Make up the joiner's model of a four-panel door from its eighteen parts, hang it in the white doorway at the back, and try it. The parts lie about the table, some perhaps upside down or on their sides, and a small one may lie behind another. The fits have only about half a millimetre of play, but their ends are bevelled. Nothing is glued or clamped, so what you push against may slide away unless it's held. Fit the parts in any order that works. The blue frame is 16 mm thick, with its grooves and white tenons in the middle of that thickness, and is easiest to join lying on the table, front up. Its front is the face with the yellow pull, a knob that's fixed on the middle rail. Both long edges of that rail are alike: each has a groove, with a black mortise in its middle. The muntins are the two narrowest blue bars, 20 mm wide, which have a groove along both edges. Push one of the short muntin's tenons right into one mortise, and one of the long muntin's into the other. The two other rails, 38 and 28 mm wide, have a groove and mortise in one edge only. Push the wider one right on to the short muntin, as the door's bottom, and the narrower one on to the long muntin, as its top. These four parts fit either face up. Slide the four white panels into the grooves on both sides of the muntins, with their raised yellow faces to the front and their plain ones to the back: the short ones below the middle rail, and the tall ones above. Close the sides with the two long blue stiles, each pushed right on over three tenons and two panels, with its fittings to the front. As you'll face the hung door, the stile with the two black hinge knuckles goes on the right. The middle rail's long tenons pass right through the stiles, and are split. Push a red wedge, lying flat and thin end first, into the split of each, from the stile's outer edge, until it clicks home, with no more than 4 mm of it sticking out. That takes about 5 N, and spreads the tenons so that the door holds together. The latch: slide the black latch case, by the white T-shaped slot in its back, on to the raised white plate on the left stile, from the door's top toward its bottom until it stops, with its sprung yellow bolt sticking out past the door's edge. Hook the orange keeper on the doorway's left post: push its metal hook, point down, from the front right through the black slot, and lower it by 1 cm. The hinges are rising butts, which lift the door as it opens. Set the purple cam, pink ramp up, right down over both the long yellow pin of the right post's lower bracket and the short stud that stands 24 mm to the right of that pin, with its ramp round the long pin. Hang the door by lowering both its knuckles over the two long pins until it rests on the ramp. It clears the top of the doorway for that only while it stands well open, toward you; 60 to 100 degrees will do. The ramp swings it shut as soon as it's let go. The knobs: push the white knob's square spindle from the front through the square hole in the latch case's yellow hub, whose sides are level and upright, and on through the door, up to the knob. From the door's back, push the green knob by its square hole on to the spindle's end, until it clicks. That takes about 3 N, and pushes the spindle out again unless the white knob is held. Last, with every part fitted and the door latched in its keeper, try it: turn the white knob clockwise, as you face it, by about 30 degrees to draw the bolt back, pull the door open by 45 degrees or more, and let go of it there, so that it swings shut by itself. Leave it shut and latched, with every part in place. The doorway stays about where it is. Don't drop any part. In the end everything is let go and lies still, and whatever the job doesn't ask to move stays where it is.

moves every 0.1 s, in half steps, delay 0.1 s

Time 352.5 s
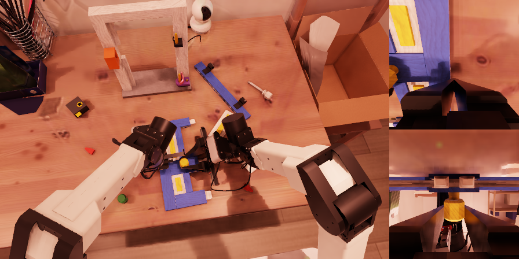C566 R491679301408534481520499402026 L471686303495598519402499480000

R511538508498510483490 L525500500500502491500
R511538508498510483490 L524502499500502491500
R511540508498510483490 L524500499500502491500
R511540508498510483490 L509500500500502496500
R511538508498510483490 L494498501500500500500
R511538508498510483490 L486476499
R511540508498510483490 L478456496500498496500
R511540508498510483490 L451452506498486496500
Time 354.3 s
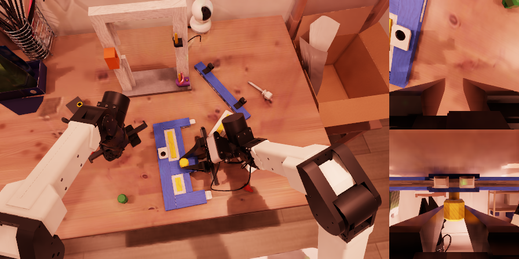C566 R491679301408534481520499402026 L449677311499599512418506443028

R511538508498510483490 L447500498492478502500
R511538508498510483490 L452502496493480504500
R511540508498510483490 L465502494494486505500
R511540508498510483490 L468500494494488505500
R511540508498510483490 L468500494494490505500
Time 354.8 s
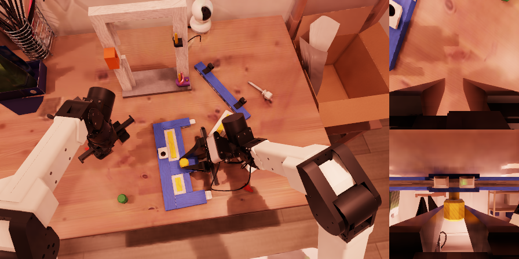C566 R491679301408534481520499402026 L442676312499600510426506433028

R511538508498510483490 L465502494496490505500
R511538508498510483490 L467502493496490505500
R511540508498510483490 L468502494496490505500
R511540508498510483490 L470500495496490505500
R511538508496510484490 L476500492494492505500
